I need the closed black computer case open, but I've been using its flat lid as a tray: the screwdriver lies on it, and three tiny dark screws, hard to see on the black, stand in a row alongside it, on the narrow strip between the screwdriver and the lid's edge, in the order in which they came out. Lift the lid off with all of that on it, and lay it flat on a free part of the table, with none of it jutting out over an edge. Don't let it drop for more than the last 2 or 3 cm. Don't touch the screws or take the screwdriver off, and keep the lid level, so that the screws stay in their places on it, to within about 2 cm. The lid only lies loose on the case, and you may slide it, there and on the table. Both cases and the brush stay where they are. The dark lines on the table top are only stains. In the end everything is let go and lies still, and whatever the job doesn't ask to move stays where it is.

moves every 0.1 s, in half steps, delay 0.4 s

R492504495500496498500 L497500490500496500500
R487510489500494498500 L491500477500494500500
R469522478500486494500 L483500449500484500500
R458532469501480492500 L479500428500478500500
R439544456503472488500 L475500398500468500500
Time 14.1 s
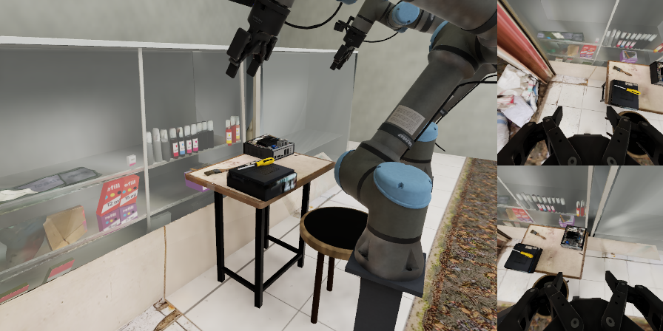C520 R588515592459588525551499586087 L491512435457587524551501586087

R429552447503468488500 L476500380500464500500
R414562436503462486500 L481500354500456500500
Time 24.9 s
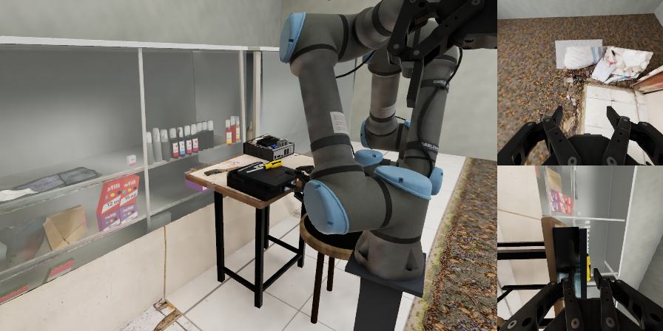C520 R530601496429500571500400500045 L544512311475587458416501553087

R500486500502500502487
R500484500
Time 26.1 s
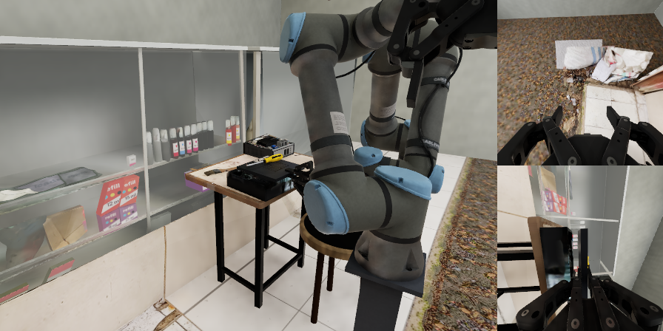C520 R530595496429496570503400497013 L544512311475587458416501553087

R515500519
R524500530
R541498551
R550498561
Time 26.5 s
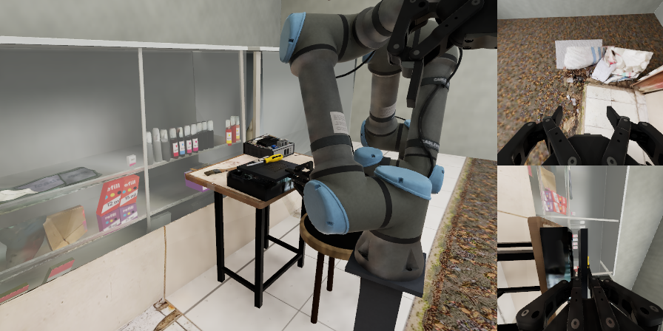C520 R530596496429496570503400497013 L544512311475587458416501553087

R567498582500502498490
R572498589
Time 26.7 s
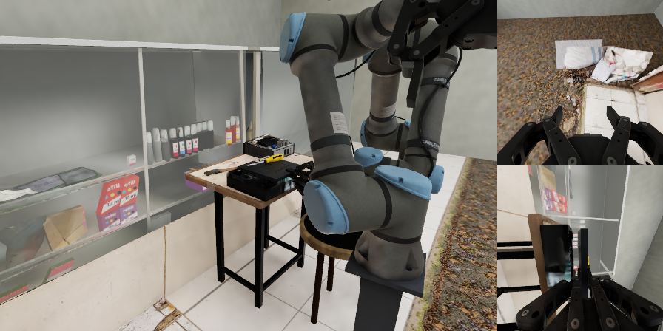C520 R532596498429496571503400497013 L544512311475587458416501553087

R578498595
R576498593500502500490
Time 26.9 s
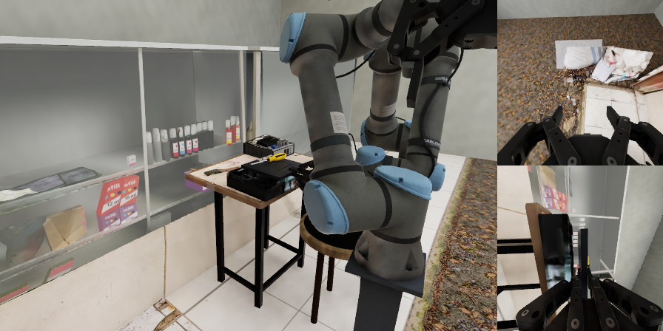C520 R536596503429496571503400497013 L544512311475587458416501553087

R571500585
R563502576
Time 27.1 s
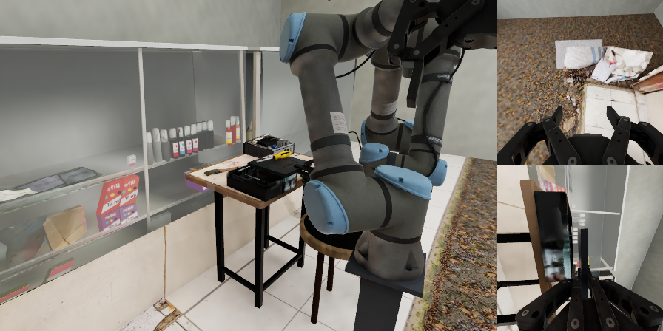C520 R540596508429496571503400497013 L544512311475587458416501553087

R548512557
R537520546
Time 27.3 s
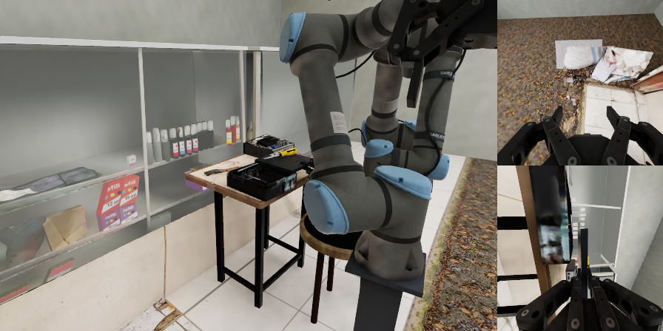C520 R549596519430496571503400497013 L544512311475587458416501553087

R520534525
R511542515
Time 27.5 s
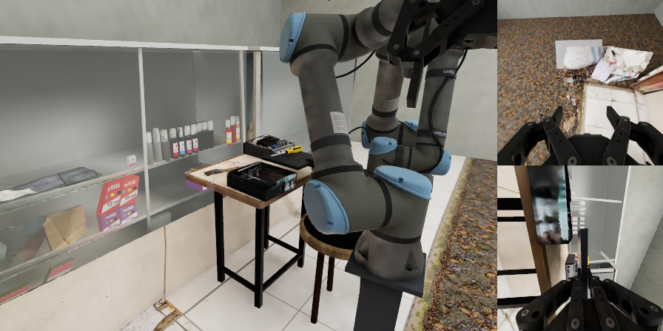C520 R555596527431496572503400497013 L544512311475587458416501553087

R504550504
R502554502
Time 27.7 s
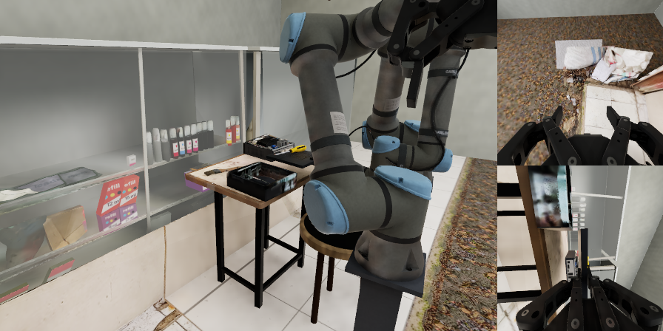C520 R560597532431496572503400497013 L544512311475587458416501553087

R502554502
R500550500
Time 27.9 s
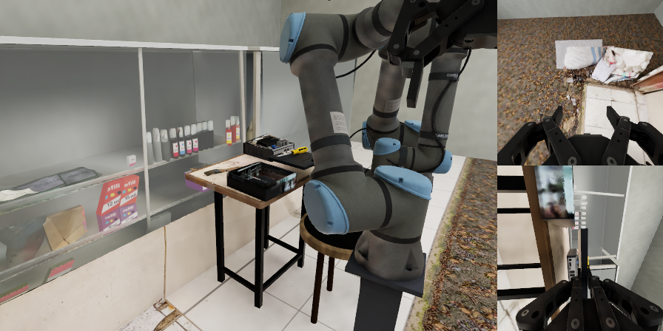C520 R561599535431496572503400498013 L544512311475587458416501553087

R500540500
R500532500
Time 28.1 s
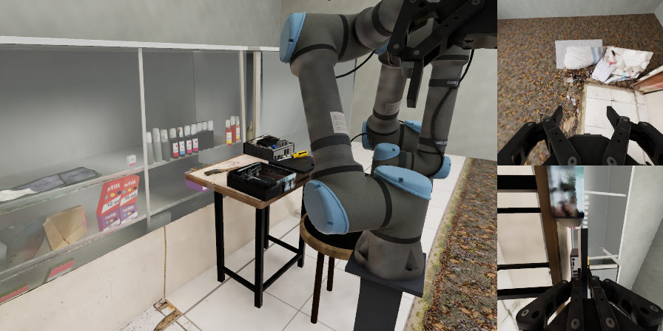C520 R562605535431496572503400498013 L544512311475587458416501553087

R500518500
R500510500
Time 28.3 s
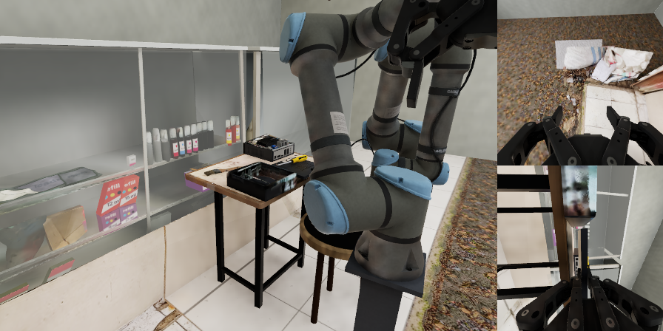C520 R562610535431496572503400498013 L544512311475587458416501553087

hold
hold
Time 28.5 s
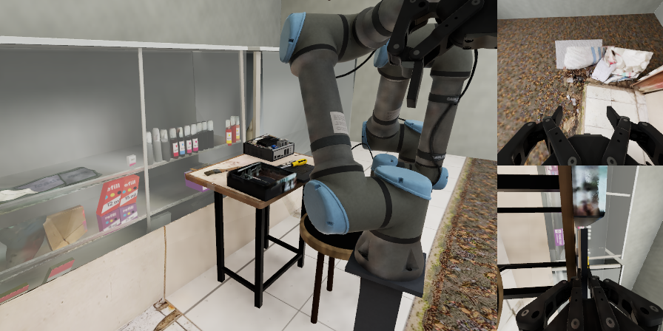C520 R562613535431496572503400497013 L544512311475587458416501553087

hold
hold
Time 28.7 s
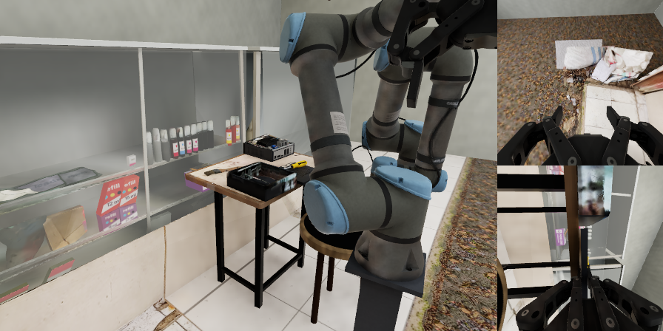C520 R562615535431496572503400497013 L544512311475587458416501553087

R502500498500500500514
R502500496500500500513
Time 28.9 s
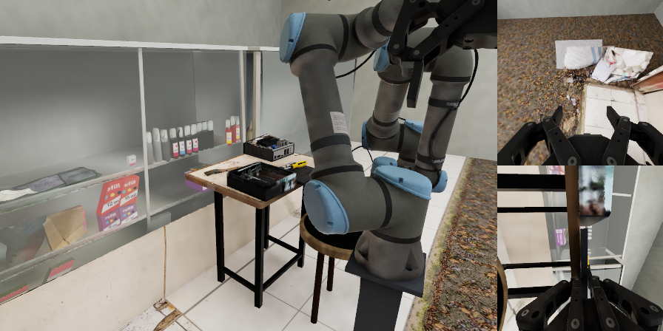C520 R562615535431496572503400497013 L544512311475587458416501553087

R513500487500500500513
R522500477500500500505
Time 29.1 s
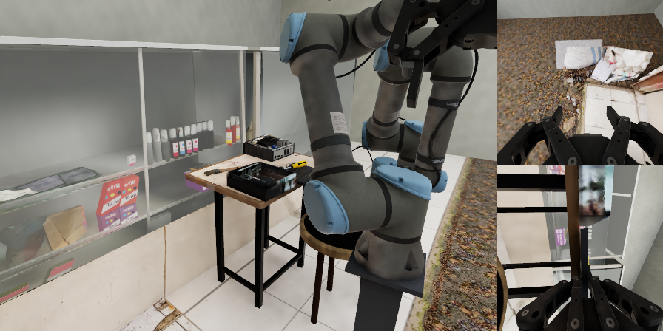C520 R562615535431496572503400497013 L544512311475587458416501553087

R530500472496500496500
R530500474495500492500
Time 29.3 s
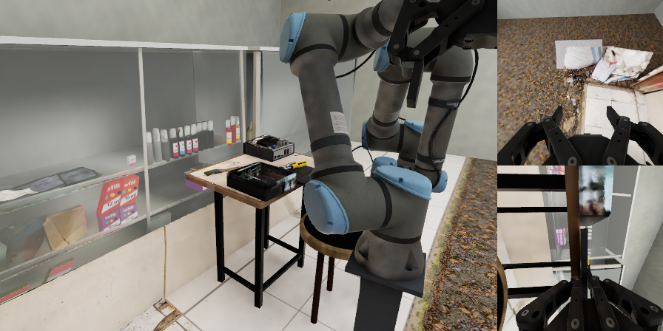C520 R562615535431496572503400497017 L544512311475587458416501553087

R521496481485498483500
R513494489479498479500
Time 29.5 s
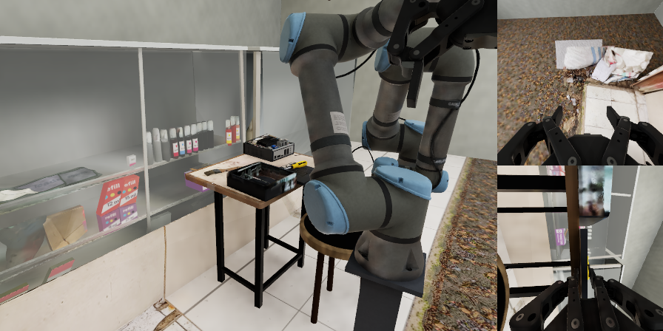C520 R563615534431496572503400497027 L544512311475587458416501553087

R504484500472496472500
R500480504470496468500
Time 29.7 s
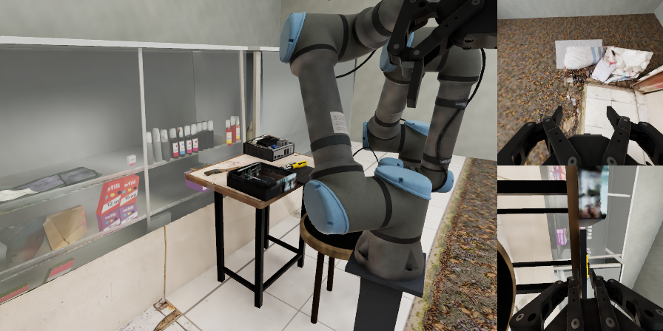C520 R565615532431497572503400498027 L544512311475587458416501553087

R495480508470496468500
R495484508470496468500
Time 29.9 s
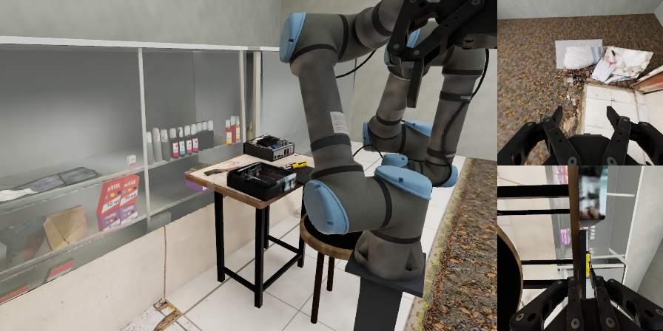C520 R568615530431505572497400504027 L544512311475587458416501553087

R495492508476496474500
R496498506477496478500
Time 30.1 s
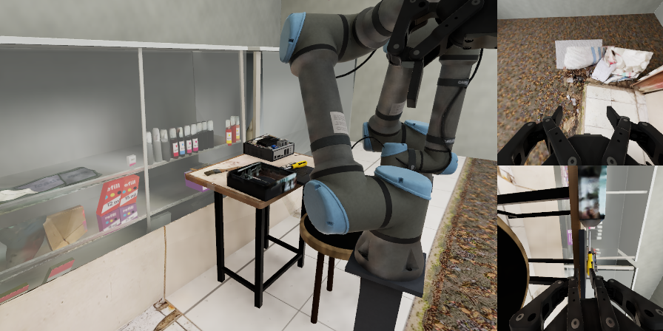C520 R568614529431514571490401510027 L544512311475587458416501553087

R491502509489498487500
R487500513493500491500
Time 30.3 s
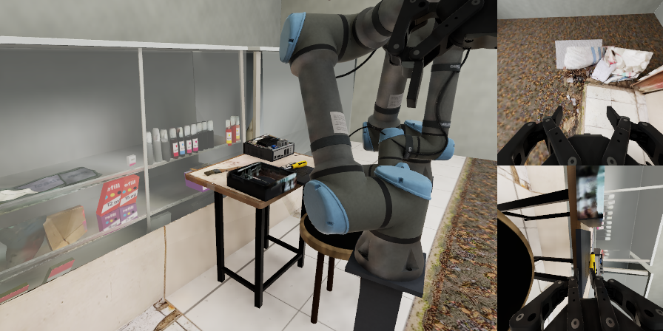C520 R568612530432531567478405522027 L544512311475587458416501553087

R481498519
R476498523
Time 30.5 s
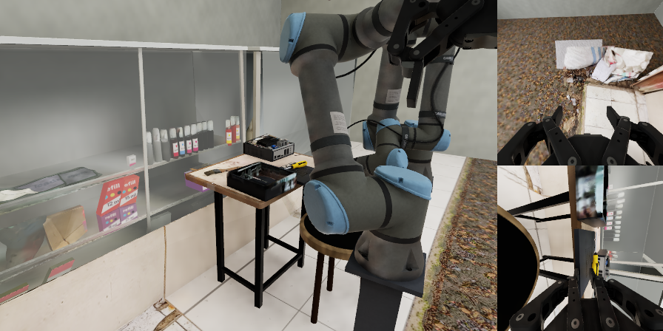C520 R567611531434540564471409528027 L544512311475587458416501553087

R474498526
R472498528
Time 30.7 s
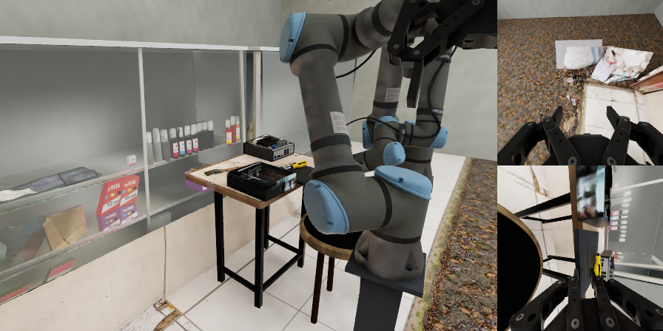C520 R566612531436547561466412533027 L544512311475587458416501553087

R472498528
R472498528
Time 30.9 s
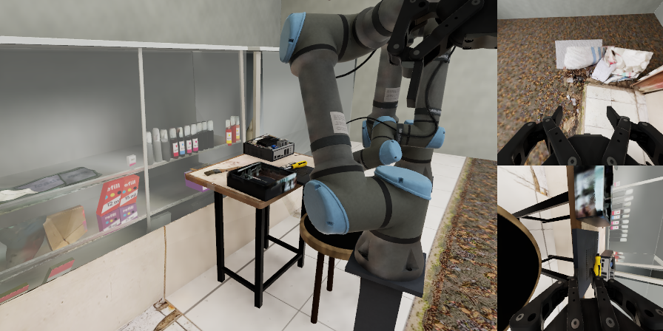C520 R565611533437548561465412534027 L544512311475587458416501553087

R476500527
R478500525
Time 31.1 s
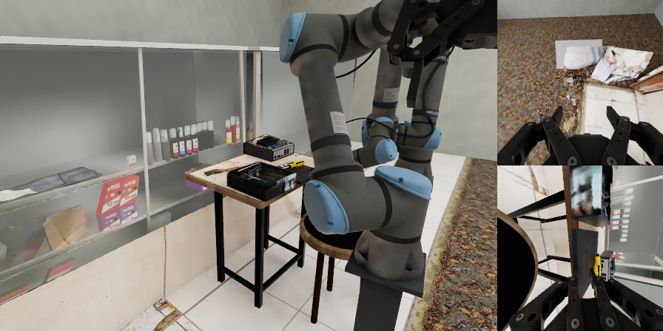C520 R563611535437548561466412534027 L544512311475587458416501553087

R485500517
R489498513
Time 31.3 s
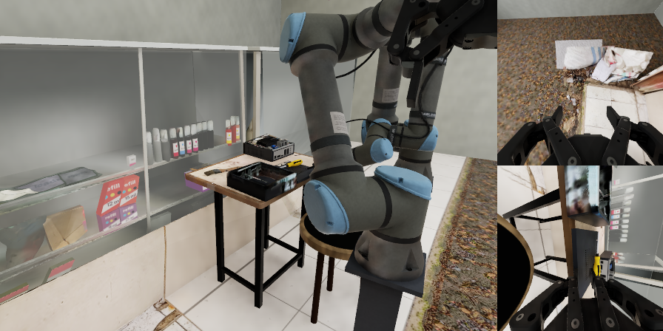C520 R559611538437548561466412534026 L544512311475587458416501553087

R496498506
hold
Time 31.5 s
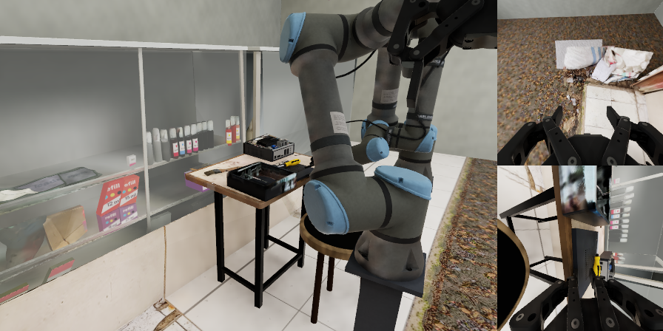C520 R557611540437548561466412534026 L544512311475587458416501553087

hold
hold
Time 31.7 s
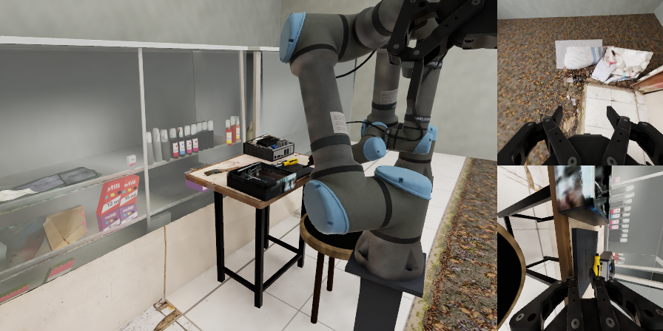C520 R556611541437548561465412534026 L544512311475587458416501553087

hold
R505494492
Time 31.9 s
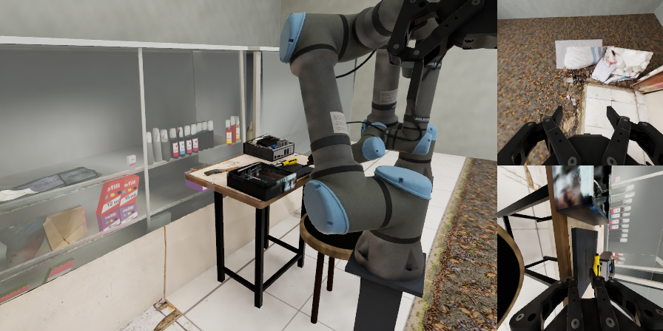C520 R555611542437548561465412534026 L544512311475587458416501553087

R511490487
R516476469
R517464457
R514452443
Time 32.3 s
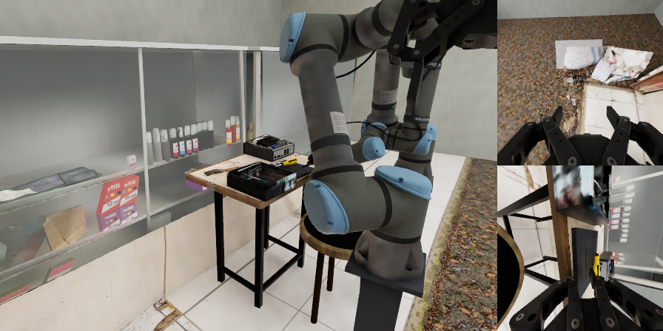C520 R556611542437548561465412533026 L544512311475587458416501553087

R512450441
R509460450
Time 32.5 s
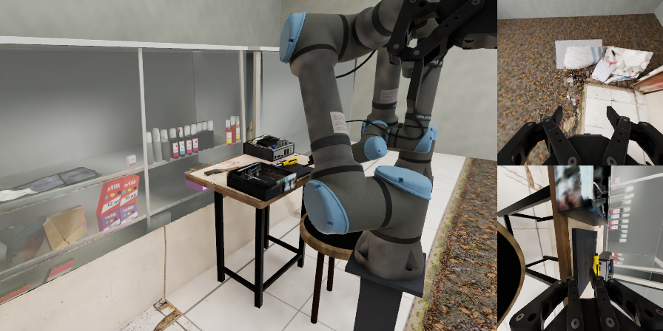C520 R556610541437548561465412533026 L544512311475587458416501553087

R506470462
R503486482
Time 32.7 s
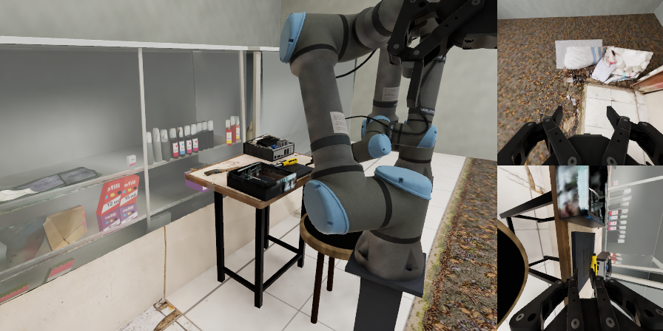C520 R558606536437548561465412533026 L544512311475587458416501553087

R501492490
hold
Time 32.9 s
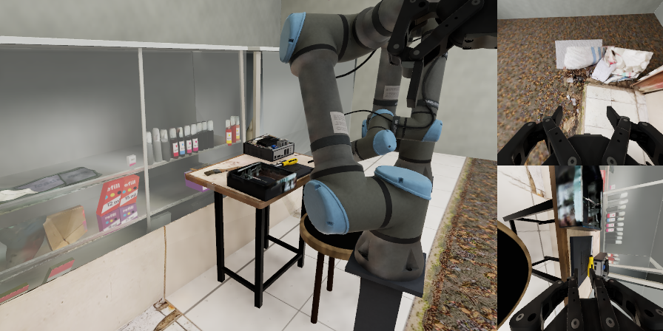C520 R559602531437548561465412533026 L544512311475587458416501553087

hold
hold
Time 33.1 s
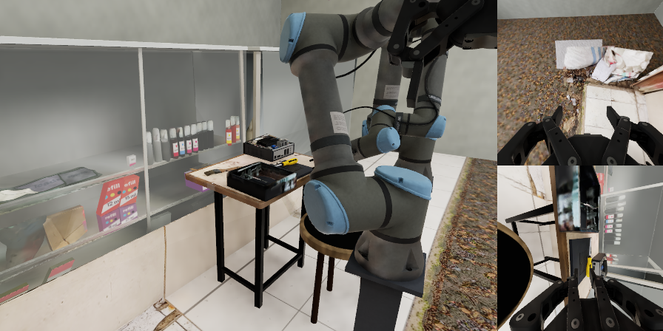C520 R560599528437548561465412533026 L544512311475587458416501553087

hold
hold
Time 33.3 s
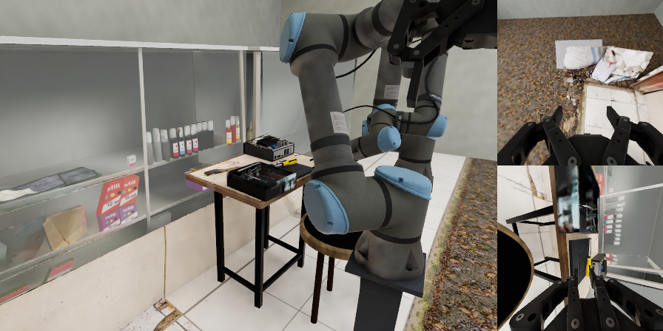C520 R560599528437548561465412533026 L544512311475587458416501553087

hold
hold
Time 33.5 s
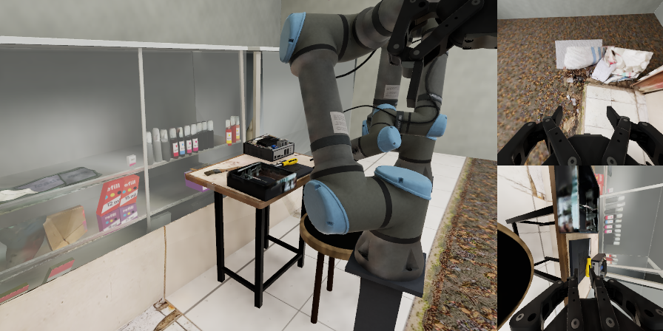C520 R560599528437548561465412533026 L544512311475587458416501553087

hold
hold
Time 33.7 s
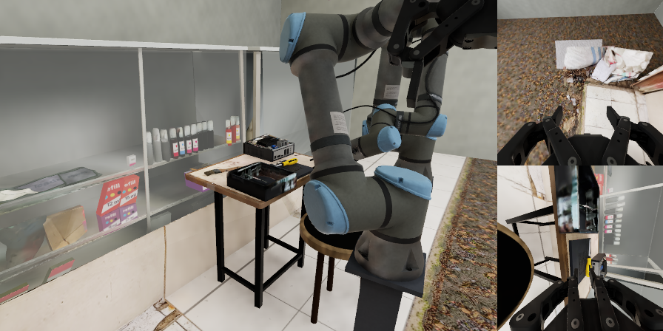C520 R560599528437548561465412533026 L544512311475587458416501553087

hold
hold
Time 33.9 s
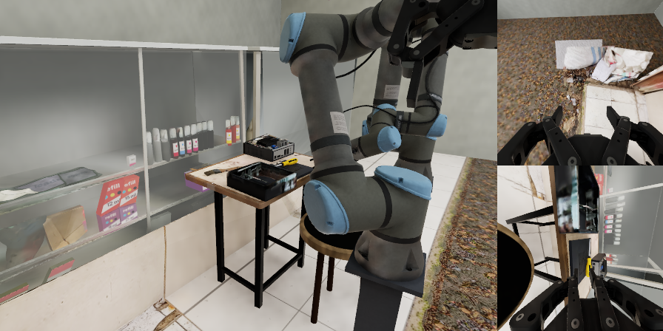C520 R560599528437548561465412533026 L544512311475587458416501553087

hold
hold
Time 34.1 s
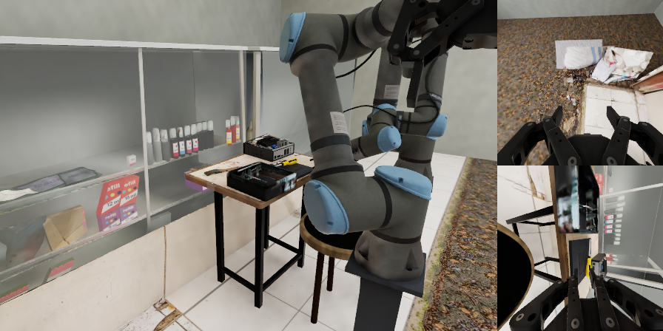C520 R560599527437548561465412533026 L544512311475587458416501553087

hold
